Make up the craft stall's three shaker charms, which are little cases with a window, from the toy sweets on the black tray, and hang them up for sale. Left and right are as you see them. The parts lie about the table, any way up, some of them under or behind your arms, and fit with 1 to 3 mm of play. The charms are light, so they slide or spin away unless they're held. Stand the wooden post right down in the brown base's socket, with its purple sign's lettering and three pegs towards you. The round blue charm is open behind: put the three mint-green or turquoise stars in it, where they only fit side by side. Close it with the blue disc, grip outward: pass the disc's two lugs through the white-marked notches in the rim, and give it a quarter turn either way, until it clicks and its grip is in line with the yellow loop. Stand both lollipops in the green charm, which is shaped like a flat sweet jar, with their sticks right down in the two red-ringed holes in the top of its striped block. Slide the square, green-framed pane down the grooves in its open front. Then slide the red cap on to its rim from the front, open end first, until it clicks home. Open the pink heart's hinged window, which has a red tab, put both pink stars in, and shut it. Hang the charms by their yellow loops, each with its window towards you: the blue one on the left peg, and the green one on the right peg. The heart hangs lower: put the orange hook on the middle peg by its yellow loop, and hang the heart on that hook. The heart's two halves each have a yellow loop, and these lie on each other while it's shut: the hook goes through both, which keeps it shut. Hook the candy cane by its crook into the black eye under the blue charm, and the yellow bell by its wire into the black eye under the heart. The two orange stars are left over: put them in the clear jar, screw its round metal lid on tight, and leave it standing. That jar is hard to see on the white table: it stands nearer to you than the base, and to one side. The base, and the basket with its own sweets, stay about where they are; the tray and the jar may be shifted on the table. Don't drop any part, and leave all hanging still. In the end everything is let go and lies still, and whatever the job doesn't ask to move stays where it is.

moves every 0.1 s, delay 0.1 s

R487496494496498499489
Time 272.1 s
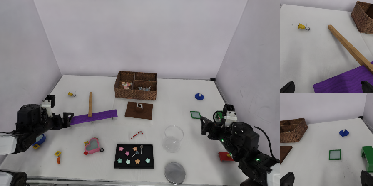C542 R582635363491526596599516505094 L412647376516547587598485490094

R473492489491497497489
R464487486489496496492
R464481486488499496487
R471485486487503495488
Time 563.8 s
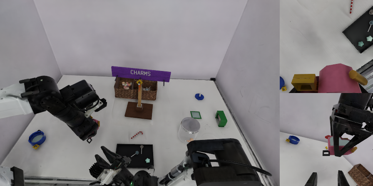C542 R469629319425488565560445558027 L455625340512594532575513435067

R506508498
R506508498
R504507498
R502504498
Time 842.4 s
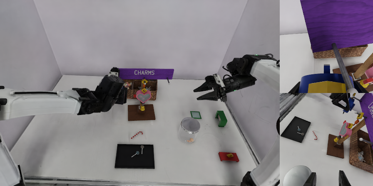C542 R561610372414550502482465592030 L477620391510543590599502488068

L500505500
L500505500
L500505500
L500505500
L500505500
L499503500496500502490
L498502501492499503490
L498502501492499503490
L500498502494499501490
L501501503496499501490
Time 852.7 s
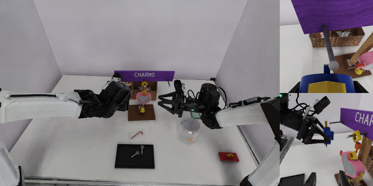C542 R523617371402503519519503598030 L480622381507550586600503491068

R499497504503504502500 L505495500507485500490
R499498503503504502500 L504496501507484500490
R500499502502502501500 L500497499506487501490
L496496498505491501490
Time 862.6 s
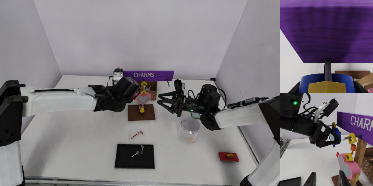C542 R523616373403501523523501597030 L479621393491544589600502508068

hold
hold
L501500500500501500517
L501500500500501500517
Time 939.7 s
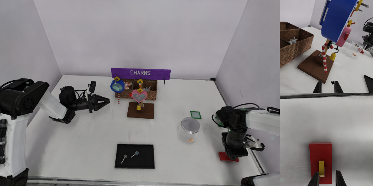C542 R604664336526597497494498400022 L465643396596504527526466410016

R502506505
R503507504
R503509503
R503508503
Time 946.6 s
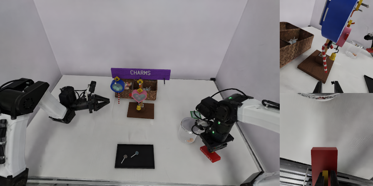C542 R575649333505600495592497538007 L465643396596504527526466410016

R481503501498478506500
R483503501499482506500
R485503502499487505500
R488503502499491504500
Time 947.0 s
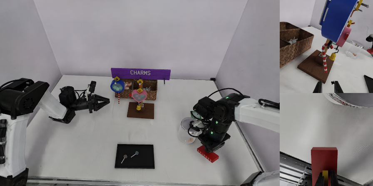C542 R573650333503600494585500552007 L465643396596504527526466410016

R489503502499494504500
R489503501499495504500
R490502501499496504500
R491502501500496503500
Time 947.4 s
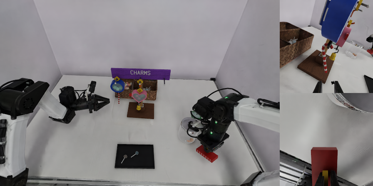C542 R572650333502600493583502556007 L465643396596504527526466410016

R494501501500498502500
R496501501
hold
hold
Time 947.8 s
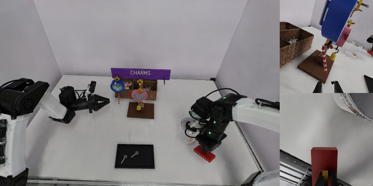C542 R570650333500600493581504558007 L465643396596504527526466410016

hold
hold
R496500500500492501500
R491500500499484503500
R487500500499477504500
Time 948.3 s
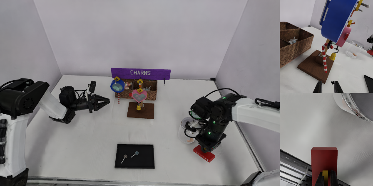C542 R569650333500600493578504562007 L465643396596504527526466410016

R485501501499474505500
R484502501499472505500
R484502501499472505500
R483502501499471505500
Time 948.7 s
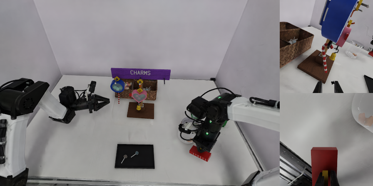C542 R565651333498600492563508577007 L465643396596504527526466410016

R483501500499471506500
R483501500500471506500
R484502500500471507500
R484502500500471507500
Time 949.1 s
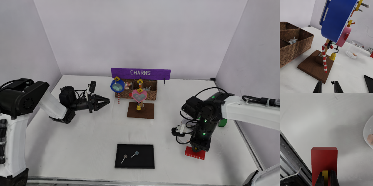C542 R560651334495599490536511593007 L465643396596504527526466410016

R483502500499471507500
R482502500499471507500
R482502500500471507500
R483503500500471507500
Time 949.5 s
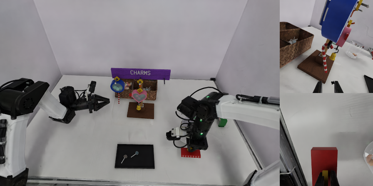C542 R555652334493599488509513599007 L465643396596504527526466410016

R483503499500471507500
R483503500500470507500
R483504499500470508500
R483504500500471508500
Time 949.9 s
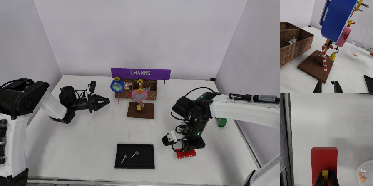C542 R551653334491599486485512598007 L465643396596504527526466410016

R483504500500471508500
R482504500500471508500
R482504500500471508500
R483505500500471508500
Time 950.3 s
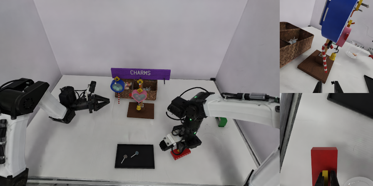C542 R545655335489598484455510589007 L465643396596504527526466410016

R483506501500471509500
R485509505500471509500
R486511509500472509500
R489515508499479507500
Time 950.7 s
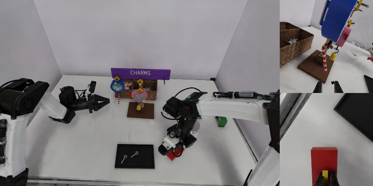C542 R541657336487597481435506576007 L465643396596504527526466410016

R493517505499486505500
R497516501499492504500
R499514500499496503500
R502512498498498502500
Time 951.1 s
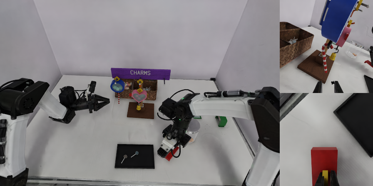C542 R537661339485597481423501564007 L465643396596504527526466410016

R505514495497499500500
R507516493496500499500
R508517492496501499500
R508517492496501499500
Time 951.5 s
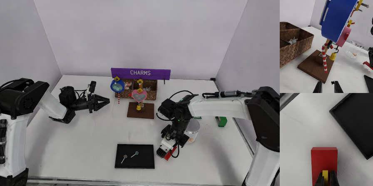C542 R537664340484597482423499563007 L465643396596504527526466410016

R508514492496501499500
R507511493496501499500
R507508493496501499500
R508507492496501499500
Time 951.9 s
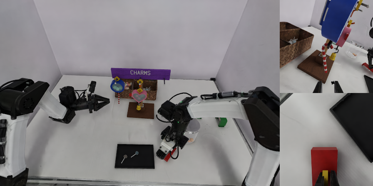C542 R537666340484597482423499563007 L465643396596504527526466410016

R508507492495501499500
R509507491495501499500
R508505492496501499500
R505503495497501499500
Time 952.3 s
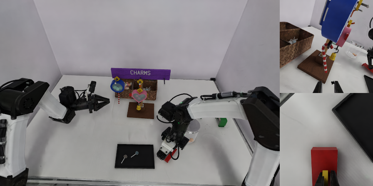C542 R538667339485597479423501564007 L465643396596504527526466410016

R502501497
hold
hold
hold
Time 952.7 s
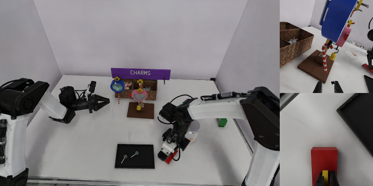C542 R538668338484596478423502564007 L465643396596504527526466410016

R500500501500500500512
R500500501500500500512
R500500501500500500509
hold
